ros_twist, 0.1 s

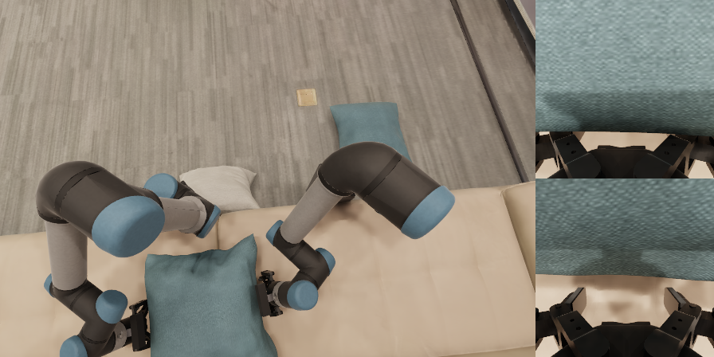R -377 36 450, 1 40 -92, 100 6 4, 85. L -406 416 457, 7 -39 -92, -100 -7 -4, 85. Camera -294 10 1534, 30 -5 -95, -15 -99 0

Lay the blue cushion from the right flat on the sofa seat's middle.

right_twist: {linear: {x: 0.001, y: 0.001, z: -0.031}, angular: {x: 0.00, y: 0.00, z: 0.00}}
right_gripper: {position: 0.085}
left_twist: {linear: {x: -0.002, y: 0.000, z: -0.031}, angular: {x: 0.00, y: 0.00, z: 0.00}}
left_gripper: {position: 0.085}
